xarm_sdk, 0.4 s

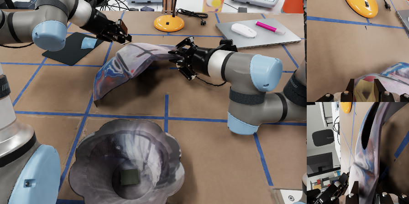R 507 -15 87, 67 66 -34, -33 -15 -93, 22. L 618 157 76, 38 -62 -68, -31 -78 54, 30. Camera -68 11 481, 68 5 -73, 6 -100 -1
right.set_servo_cartesian([506.7, -14.6, 86.6, -110.3, 6.6, -48.2])
right.set_gripper_position(212)
left.set_servo_cartesian([617.6, 157.2, 75.8, 141.4, -29.4, 0.0])
left.set_gripper_position(293)

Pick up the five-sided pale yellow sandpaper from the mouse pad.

right.set_servo_cartesian([505.8, -15.1, 84.7, -110.7, 6.8, -48.2])
right.set_gripper_position(3)
left.set_servo_cartesian([604.7, 146.4, 83.7, 145.2, -33.5, -2.0])
left.set_gripper_position(0)
